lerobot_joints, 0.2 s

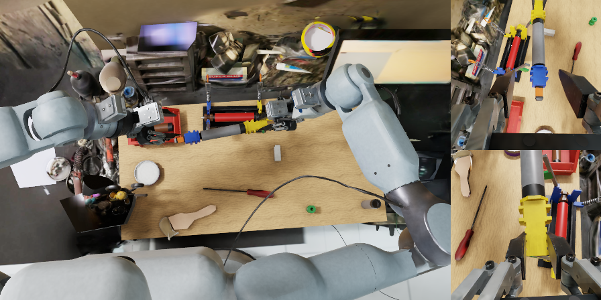R joints -25 19 -22 90 23 2 -75, 384 -274 349, -7 60 -80, 99 13 1, 23. L joints -34 -42 75 -120 -80 38 12, 370 -55 477, 8 -65 -76, -99 -17 3, 49. Camera 145 -157 1460, 16 -1 -99, -7 -100 0
{"right_j1.pos": -24.9, "right_j2.pos": 19.1, "right_j3.pos": -21.6, "right_j4.pos": 90.1, "right_j5.pos": 22.7, "right_j6.pos": 2.4, "right_j7.pos": -75.1, "right_grip.pos": 23, "left_j1.pos": -33.5, "left_j2.pos": -41.6, "left_j3.pos": 75.1, "left_j4.pos": -119.6, "left_j5.pos": -79.8, "left_j6.pos": 38.3, "left_j7.pos": 12.4, "left_grip.pos": 48}

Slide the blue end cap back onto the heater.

{"right_j1.pos": -31.6, "right_j2.pos": 11.6, "right_j3.pos": -22.7, "right_j4.pos": 100.1, "right_j5.pos": 24.9, "right_j6.pos": 0.4, "right_j7.pos": -65.8, "right_grip.pos": 0, "left_j1.pos": -39.3, "left_j2.pos": -46.6, "left_j3.pos": 71.9, "left_j4.pos": -115.1, "left_j5.pos": -82.4, "left_j6.pos": 43.5, "left_j7.pos": 17.1, "left_grip.pos": 48}
